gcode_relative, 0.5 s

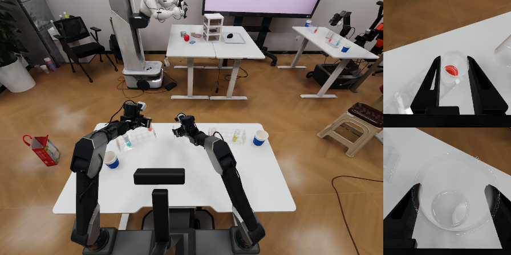R 548 -13 115, 74 44 -51, 52 -86 0, 73. L 536 162 197, 76 -29 -58, -35 -94 0, 30. Camera -120 -69 856, 67 -2 -74, -1 -100 2

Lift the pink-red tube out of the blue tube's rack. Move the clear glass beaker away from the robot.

T1 G91 G1 X10.0 Y-0.9 Z-19.5 A0.1 B0.3 C-0.8 S67.2
T2 G91 G1 X0.1 Y0.0 Z0.3 A0.0 B0.0 C0.0 S23.6
